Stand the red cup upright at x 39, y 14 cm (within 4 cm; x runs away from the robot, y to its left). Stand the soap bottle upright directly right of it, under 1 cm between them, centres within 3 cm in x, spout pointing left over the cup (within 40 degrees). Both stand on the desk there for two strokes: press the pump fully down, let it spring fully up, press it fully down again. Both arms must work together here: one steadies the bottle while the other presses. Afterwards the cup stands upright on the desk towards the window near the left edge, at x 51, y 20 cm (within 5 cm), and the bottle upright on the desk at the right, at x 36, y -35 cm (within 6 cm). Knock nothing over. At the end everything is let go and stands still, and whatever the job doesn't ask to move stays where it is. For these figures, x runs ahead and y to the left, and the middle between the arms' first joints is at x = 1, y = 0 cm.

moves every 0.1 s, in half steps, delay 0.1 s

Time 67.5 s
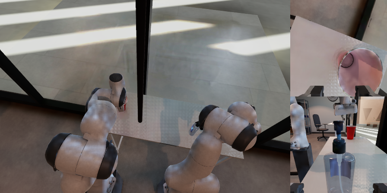C555 R613745358407535513514500599077e587644315 L467729397498599513484487598036e458631282

hold
hold
hold
hold
hold
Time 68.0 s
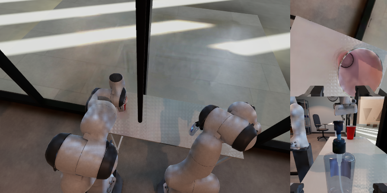C555 R613745358407535513514500599077e587644315 L467729397498599513484487598036e458631282

hold
hold
hold
hold
hold
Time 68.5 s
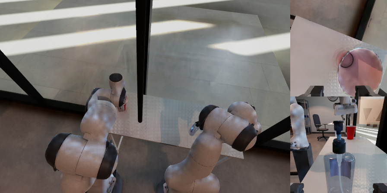C555 R613745358407535513514500599077e587644315 L467729397498599513484487598036e458631282

done
